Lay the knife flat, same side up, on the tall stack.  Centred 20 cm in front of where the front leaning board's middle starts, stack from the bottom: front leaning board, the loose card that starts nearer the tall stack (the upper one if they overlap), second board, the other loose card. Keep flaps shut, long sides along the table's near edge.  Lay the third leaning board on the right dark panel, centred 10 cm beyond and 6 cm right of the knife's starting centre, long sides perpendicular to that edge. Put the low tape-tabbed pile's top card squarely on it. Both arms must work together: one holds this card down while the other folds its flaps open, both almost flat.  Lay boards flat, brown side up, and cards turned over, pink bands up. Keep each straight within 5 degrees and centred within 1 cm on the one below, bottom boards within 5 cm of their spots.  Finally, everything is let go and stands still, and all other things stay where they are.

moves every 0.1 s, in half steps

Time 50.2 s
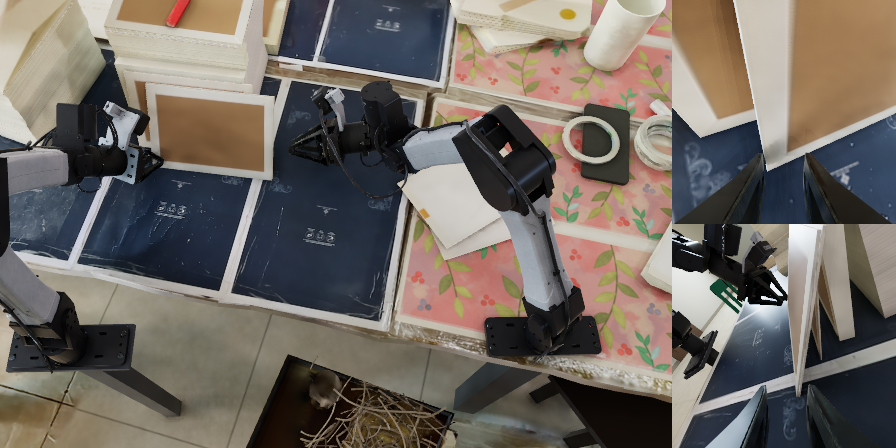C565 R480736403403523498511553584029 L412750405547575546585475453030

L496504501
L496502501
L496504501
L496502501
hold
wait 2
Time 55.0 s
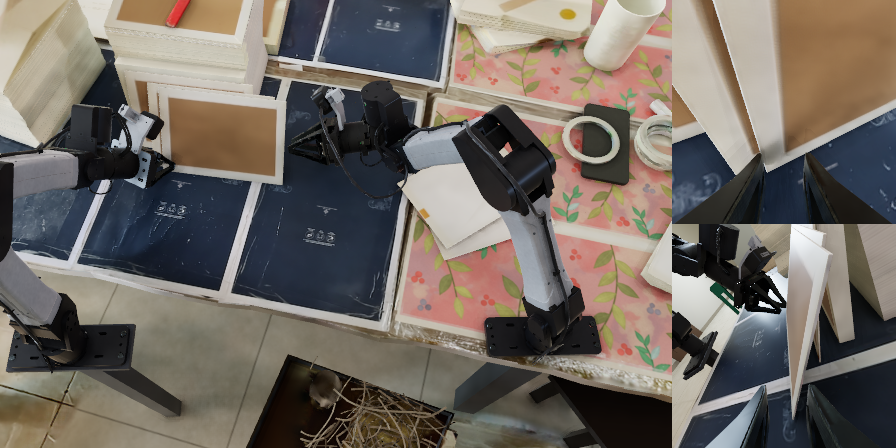C565 R480735403402521499510552585029 L418750402548576543583476449030

R503520507490500502500 L491484482
R505532507486498502500 L485474477
R505538505486498500500 L497452469502502502507
R504534501486498498500 L512438461501502506507
R502524498490496498500 L526414451502498512516
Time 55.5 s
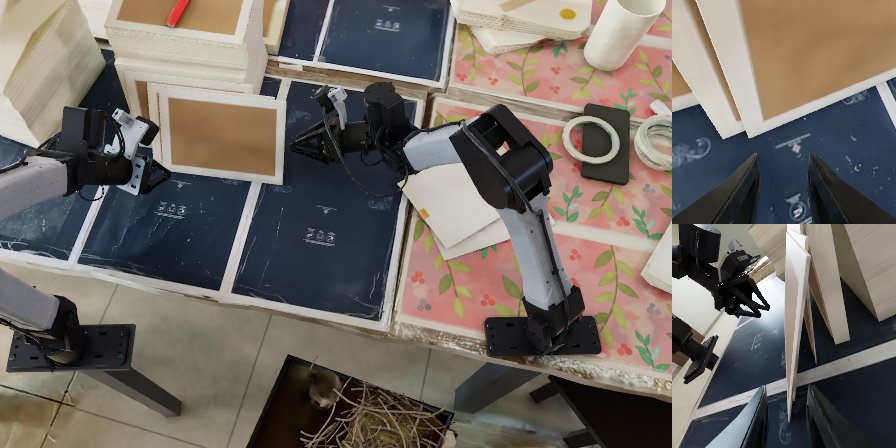C565 R480736405402520500510554583029 L419743393548579539582476449039

R500518498492496499500 L539398443503494517512
R500518498492496499500 L531384442509488518517
R500518498492496499500 L518374448516484517512
R500516500494498499500 L499380439518480517517
R500508502 L488384433518480515512
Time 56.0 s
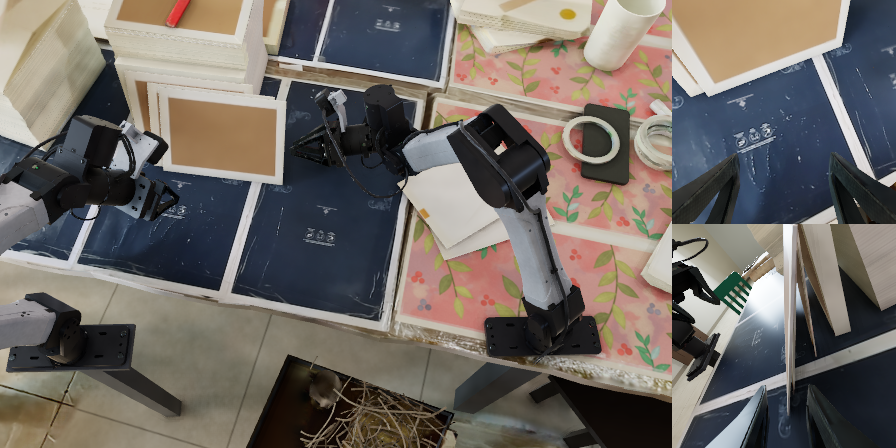C565 R481739404402521498510557582029 L426724371538585536584485447068

L468390430520478513517
R497494504 L456392430523478510512
R497496504 L441404434525478508515
L434412439526478504510
L441430463524480502509
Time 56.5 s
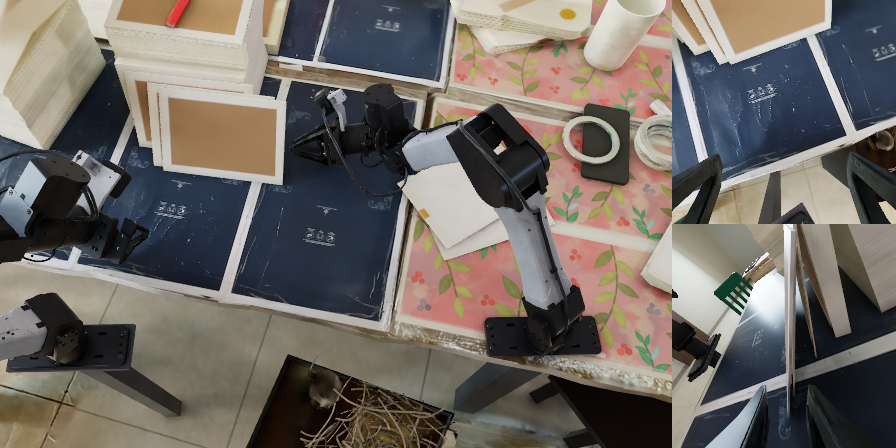C565 R480739404402520497509557582029 L417708350531583546586496450092

L452442482522482499505
L471462502514484502500
L484472512510488502500
L492474515508490499500
L494476513508492499500
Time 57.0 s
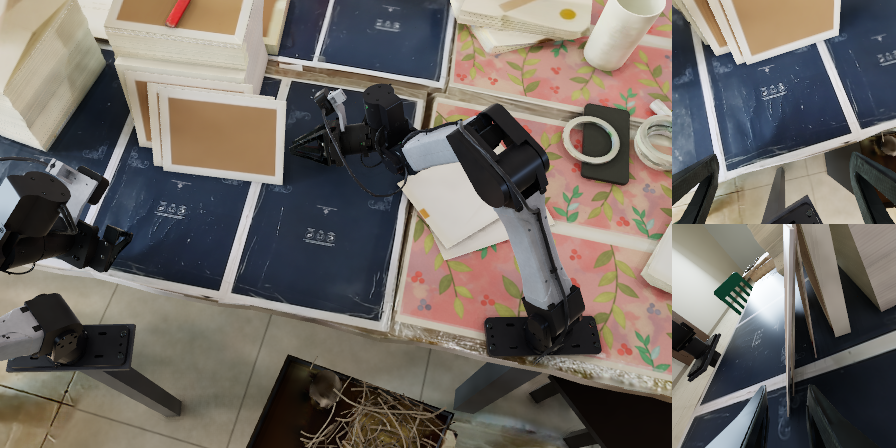C565 R480739404402520497509557582029 L413705347528581551589498454095

L494476513508494499500
L494478511508494499500
L496484510506496501500
L497490508
L499494504
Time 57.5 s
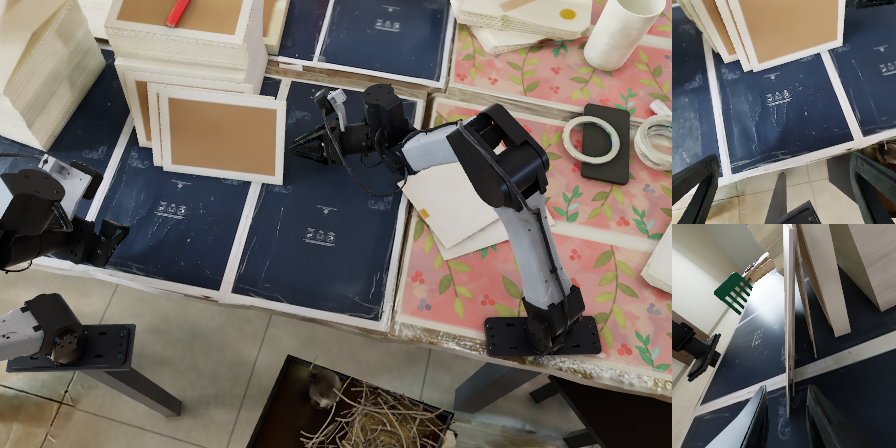C565 R480739405402520497509557582029 L412702349527579555590500456095

hold
hold
hold
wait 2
R496500499
R492500501
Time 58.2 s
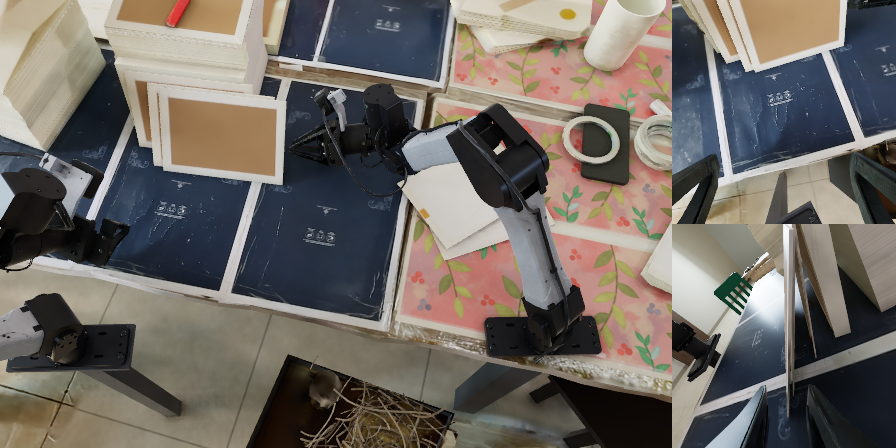C565 R480739405402520497509557582029 L412702349527579555590500456095

R480500501502500498500
R469502501
R465502501505500497500
R462506496505500495500
R463506488505500497495
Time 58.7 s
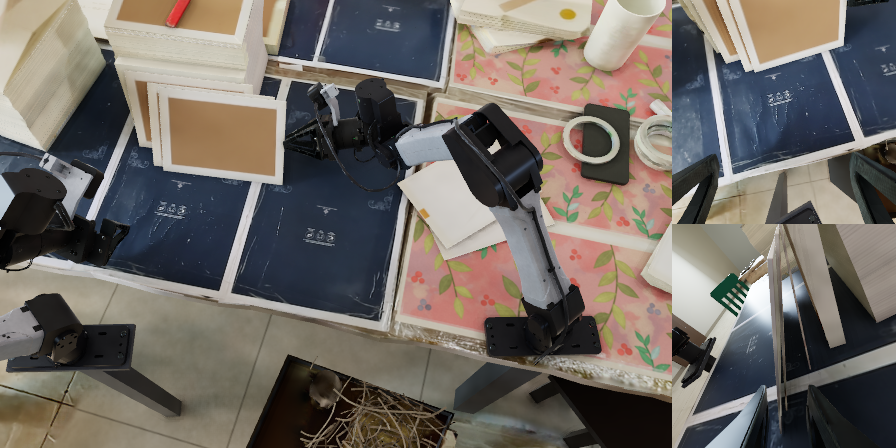C565 R477738407402521499511556582028 L412702349527579555590500456095

R470504487507500497495
R479504489505500497488
R485502492504500499490
R487502490504498499495
R490504488
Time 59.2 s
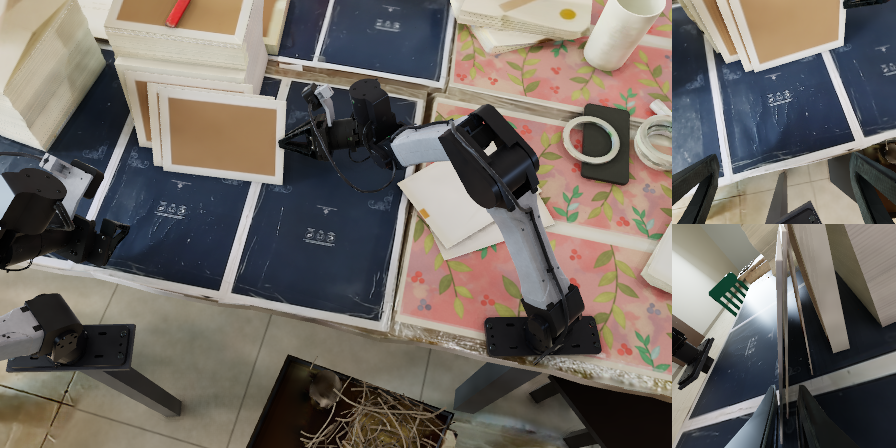C565 R475738407402521499511555582016 L412702349527579555590500456095

R490504488
R490504488
R490504488502500498491
R493504493500500498491
R498502498
